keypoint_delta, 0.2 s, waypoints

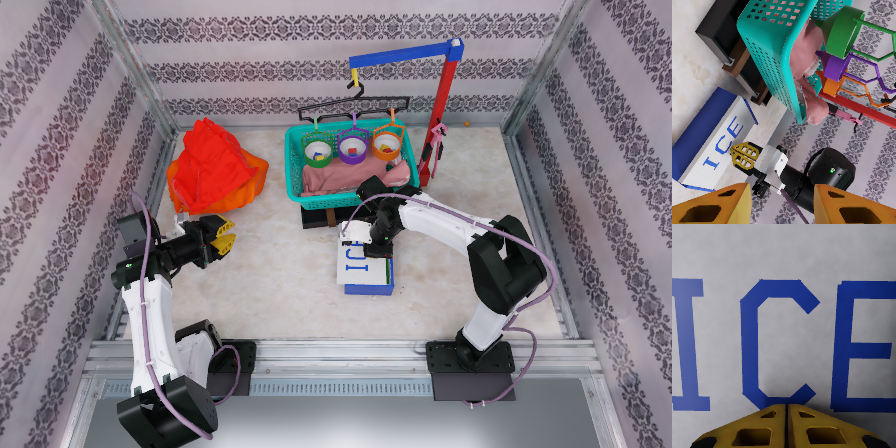R 71 865 414, -25 97 1, 3 0 100, 0. L -244 711 392, 68 39 62, 6 -88 48, 26. Camera 945, -1 87 50, 100 2 0

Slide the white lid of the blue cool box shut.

R520496492505502501505502501 L500500500500504498500496502
